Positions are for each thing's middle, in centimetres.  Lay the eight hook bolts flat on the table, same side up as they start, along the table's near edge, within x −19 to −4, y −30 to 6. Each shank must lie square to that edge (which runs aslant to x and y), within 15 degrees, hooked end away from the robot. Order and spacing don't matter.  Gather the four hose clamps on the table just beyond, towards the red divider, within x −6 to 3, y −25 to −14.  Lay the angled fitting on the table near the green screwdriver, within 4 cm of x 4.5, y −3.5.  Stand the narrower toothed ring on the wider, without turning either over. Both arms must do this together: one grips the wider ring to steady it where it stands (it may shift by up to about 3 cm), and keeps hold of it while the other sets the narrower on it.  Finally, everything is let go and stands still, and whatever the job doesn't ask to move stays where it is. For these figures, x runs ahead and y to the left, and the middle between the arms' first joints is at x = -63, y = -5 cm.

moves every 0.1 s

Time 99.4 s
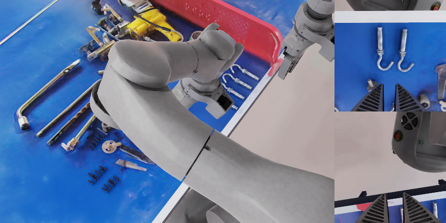C555 R579747456491599509432500427027e661646432 L500750424476596516443499418020e489613351

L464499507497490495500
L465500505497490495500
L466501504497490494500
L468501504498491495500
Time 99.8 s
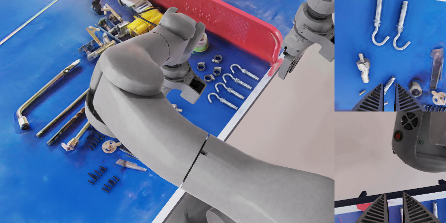C555 R579747456491599509432500427027e661646432 L485749427481598510454500411020e486615350

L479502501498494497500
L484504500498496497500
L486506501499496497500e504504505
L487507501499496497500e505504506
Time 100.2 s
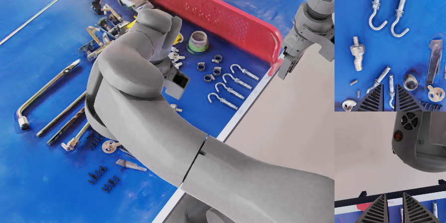C555 R579747456491599509432500427027e661646432 L478751427484599507461500408020e487617350

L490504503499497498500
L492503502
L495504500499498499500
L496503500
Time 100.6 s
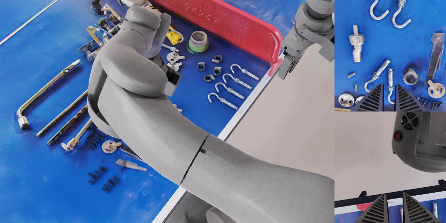C555 R579747456491599509432500427027e661646432 L474752429485599506464500407020e488619352

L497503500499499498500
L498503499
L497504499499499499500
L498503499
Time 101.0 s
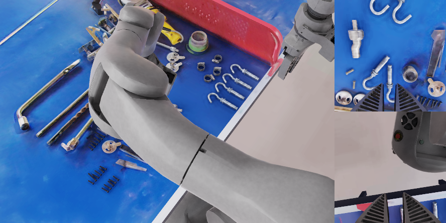C555 R579747456491599509432500427027e661646432 L472752429487599505466500406020e488620353

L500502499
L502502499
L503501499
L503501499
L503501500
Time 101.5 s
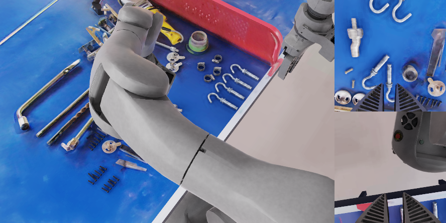C555 R579747456491599509432500427027e661646432 L472753429487599504466500406020e488620353

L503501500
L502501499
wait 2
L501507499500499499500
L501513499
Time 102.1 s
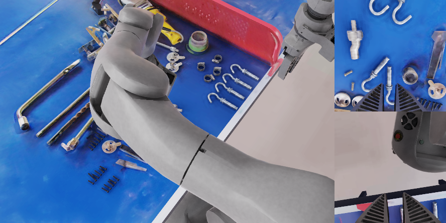C555 R579747456491599509432500427027e661646432 L472754428488599504466500406020e488621353

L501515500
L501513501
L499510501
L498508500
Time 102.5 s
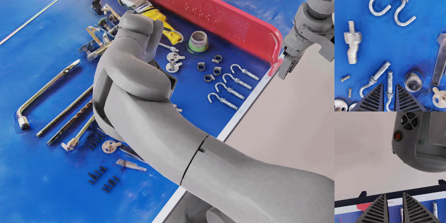C555 R579747456491599509432500427027e661646432 L474759429489599504467500406020e489624354

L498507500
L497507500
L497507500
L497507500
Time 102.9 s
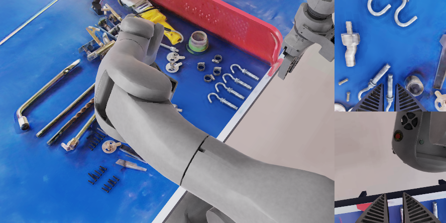C555 R579747456491599509432500427027e661646432 L474761428489599504467500406020e489626355

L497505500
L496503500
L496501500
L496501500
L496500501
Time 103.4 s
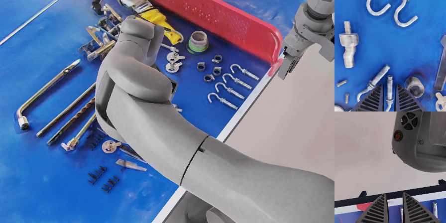C555 R579747456491599509432500427027e661646432 L474762428489599504467500406020e489626355

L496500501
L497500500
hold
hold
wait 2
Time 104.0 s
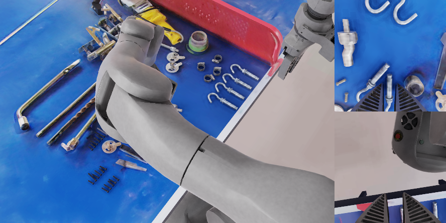C555 R579747456491599509432500427027e661646432 L473762428488599504467500406020e489626355

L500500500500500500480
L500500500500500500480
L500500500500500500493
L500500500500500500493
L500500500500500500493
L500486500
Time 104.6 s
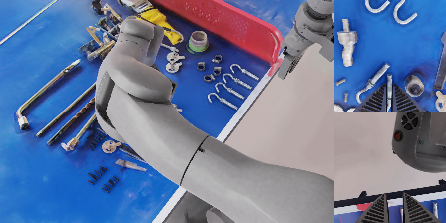C555 R579747456491599509432500427027e661646432 L473761428488599504466500406008e489625355

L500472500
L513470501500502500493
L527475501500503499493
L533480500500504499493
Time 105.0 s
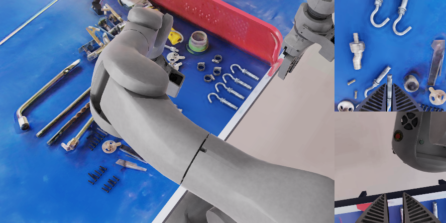C555 R579747456491599509432500427027e661646432 L479752428488599504463499407008e488619353

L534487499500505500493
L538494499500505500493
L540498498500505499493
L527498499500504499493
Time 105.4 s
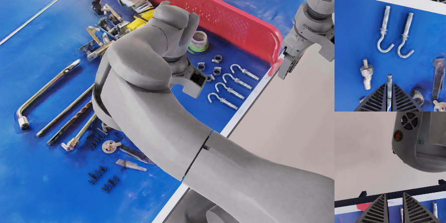C555 R579747456491599509432500427027e661646432 L492750426488599505457499410008e490615353

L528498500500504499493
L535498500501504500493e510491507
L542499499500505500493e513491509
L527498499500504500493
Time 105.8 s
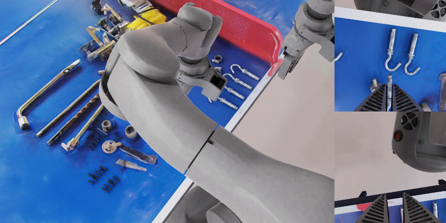C555 R579747456491599509432500427027e661646432 L504750426488599506452499412008e493613355

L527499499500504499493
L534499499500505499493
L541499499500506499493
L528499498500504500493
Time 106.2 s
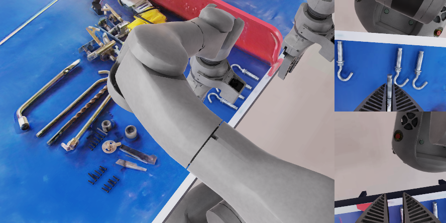C555 R579747456491599509432500427027e661646432 L515750425488599507446499416008e495612357

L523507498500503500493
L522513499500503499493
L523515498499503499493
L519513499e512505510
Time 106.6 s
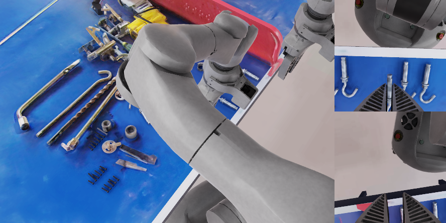C555 R579747456491599509432500427027e661646432 L522754425489599507443499418008e498614360

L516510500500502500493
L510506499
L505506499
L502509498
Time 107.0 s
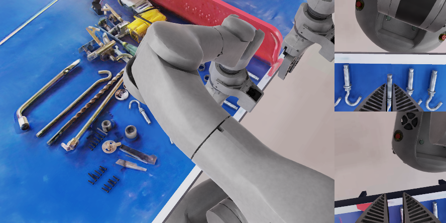C555 R579747456491599509432500427027e661646432 L525757425489599507442499418008e501615362

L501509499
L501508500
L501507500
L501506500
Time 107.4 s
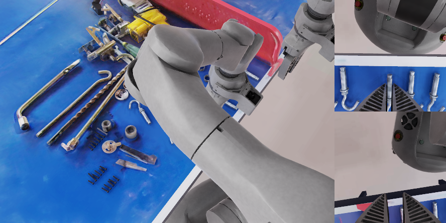C555 R579747456491599509432500427027e661646432 L526760424489599507442499418008e501617362

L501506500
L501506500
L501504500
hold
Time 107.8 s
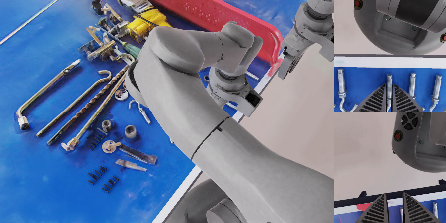C555 R579747456491599509432500427027e661646432 L526761424489599507442499418008e501618363

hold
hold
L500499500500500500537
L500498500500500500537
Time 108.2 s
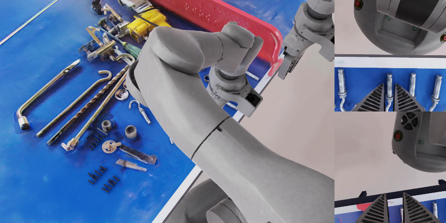C555 R579747456491599509432500427027e661646432 L526761424489599507442499418027e501618363

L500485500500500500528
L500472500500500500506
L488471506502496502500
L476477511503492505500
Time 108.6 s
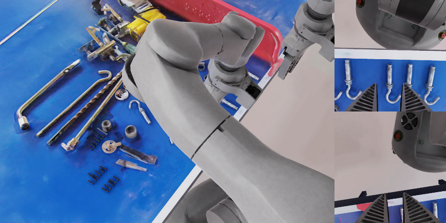C555 R579747456491599509432500427027e661646432 L522753426486599508444499417043e501613361

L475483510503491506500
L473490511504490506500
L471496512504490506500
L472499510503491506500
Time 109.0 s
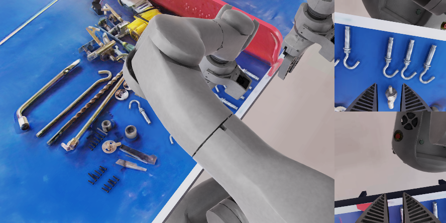C555 R579747456491599509432500427027e661646432 L511750431477596512456500410043e502612361

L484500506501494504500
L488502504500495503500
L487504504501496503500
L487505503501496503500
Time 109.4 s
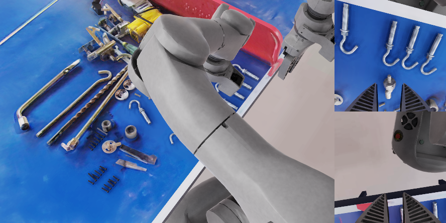C555 R579747456491599509432500427027e661646432 L505750434471595512462500407043e504614363

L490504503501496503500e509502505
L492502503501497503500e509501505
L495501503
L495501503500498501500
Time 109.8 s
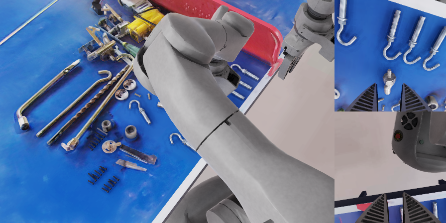C555 R579747456491599509432500427027e661646432 L501751436467594512465500406043e506615364

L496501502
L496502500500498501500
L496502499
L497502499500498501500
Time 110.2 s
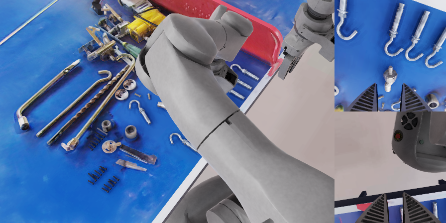C555 R579747456491599509432500427027e661646432 L500752436466593512467500405043e507615365

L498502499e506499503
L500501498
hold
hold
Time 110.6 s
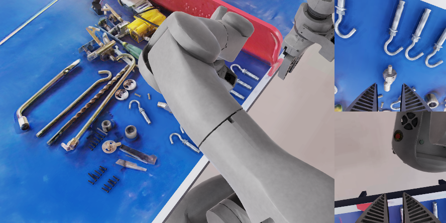C555 R579747456491599509432500427027e661646432 L499752436465593512468500405043e508615366

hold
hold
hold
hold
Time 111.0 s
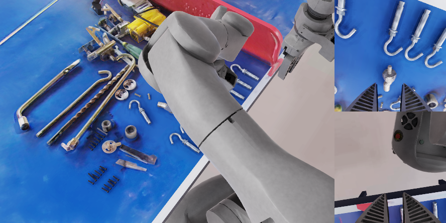C555 R579747456491599509432500427027e661646432 L499752436465593511468500405043e508615366

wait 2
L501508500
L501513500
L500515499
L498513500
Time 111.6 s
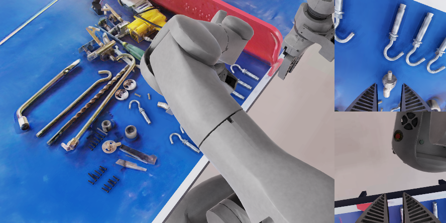C555 R579747456491599509432500427027e661646432 L500756436466593511469500405043e508617366

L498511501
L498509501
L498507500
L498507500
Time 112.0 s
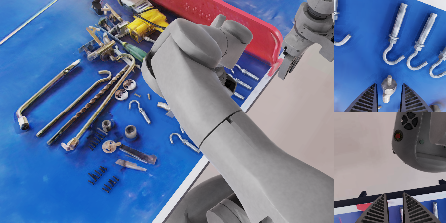C555 R579747456491599509432500427027e661646432 L500759436466593511469500405043e509620367

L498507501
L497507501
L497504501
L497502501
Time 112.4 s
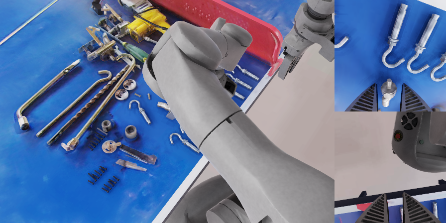C555 R579747456491599509432500427027e661646432 L500761436466593511469500405043e509621367

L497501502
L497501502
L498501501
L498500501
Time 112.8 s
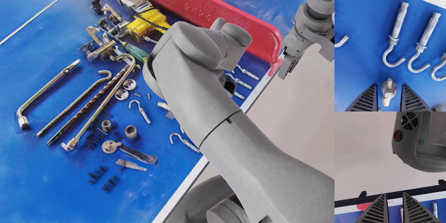C555 R579747456491599509432500427027e661646432 L500761436466593511468500405043e509621367

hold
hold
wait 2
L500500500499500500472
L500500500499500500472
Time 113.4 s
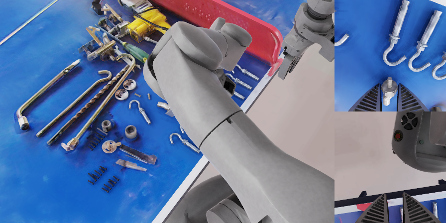C555 R579747456491599509432500427027e661646432 L499761436465593511468500405029e509622368

L500501499500500500487
L501500499500500500488
L500500499500500500488
L500500499499500499488
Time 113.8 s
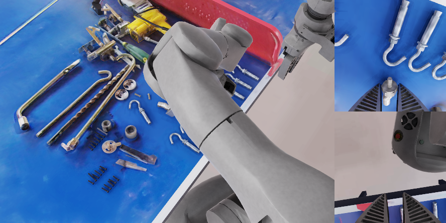C555 R579747456491599509432500427027e661646432 L499761436465593511468500405029e509621367

L500487499
L500472499
L498470514500504500490
L494475528501508500490
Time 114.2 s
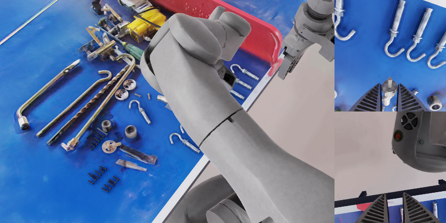C555 R579747456491599509432500427027e661646432 L499753439466593512465499407029e509617366

L495483526501508500490
L495491528500509500490
L494496535500511500490
L495500531500510500490
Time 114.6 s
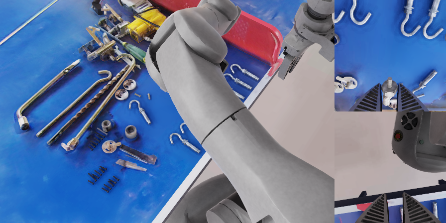C555 R579747456491599509432500427027e661646432 L496750451468593517453499412029e511618368

L498508524500508500490
L498513519500507500490
L499515515500506500490
L499513513500504500490
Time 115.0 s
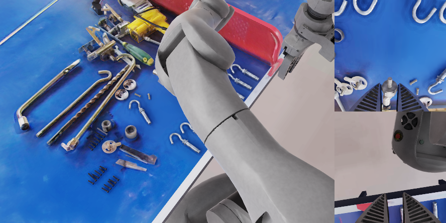C555 R579747456491599509432500427027e661646432 L495754458469593520445500417029e515624370

L500509509500503500490
L500509504
L500509501
L500508500
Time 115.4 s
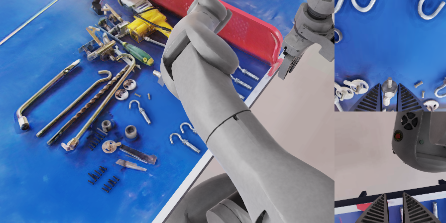C555 R579747456491599509432500427027e661646432 L495757460470593520443500418029e517628371

L501506501
L501506501
L500506500
L500506500
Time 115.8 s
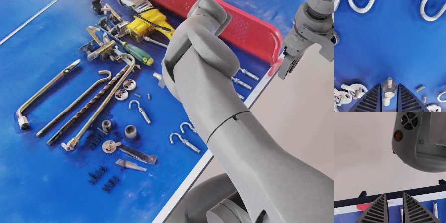C555 R579747456491599509432500427027e661646432 L495760460470593520443500418029e517630371

L500504501
L500502501
hold
hold
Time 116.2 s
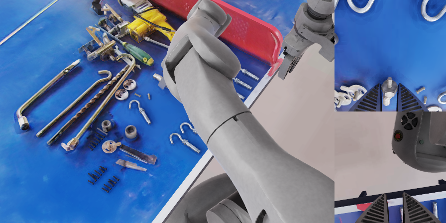C555 R579747456491599509432500427027e661646432 L495760460470593520443500418029e518631371

hold
L500499501500500500514
L500498500500500500510
L500485500500500500508
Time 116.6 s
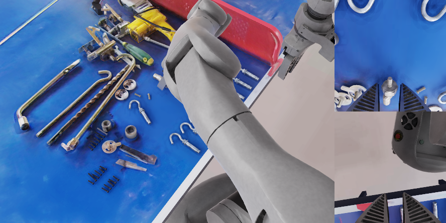C555 R579747456491599509432500427027e661646432 L495760460470593520443499418038e517630371

L500472500
L493470490499504498500
L487476478498510497500
L486484480499508498500
